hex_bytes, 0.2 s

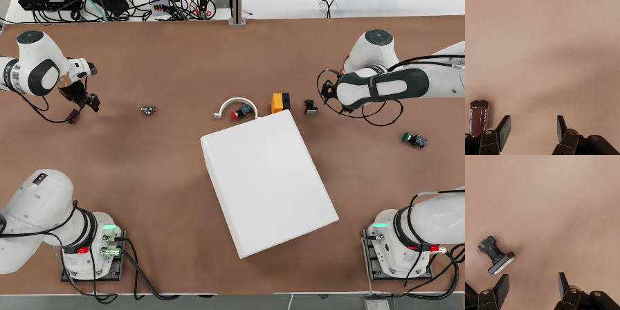R 366 928 533, -1 100 -1, 77 0 -64, 64. L -582 956 556, -1 100 -7, 96 -1 -29, 60. Camera 1040, -2 94 35, 100 2 0

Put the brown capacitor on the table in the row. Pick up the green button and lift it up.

8A09268147FE7FA95948177A6C97FD81682B88A53E
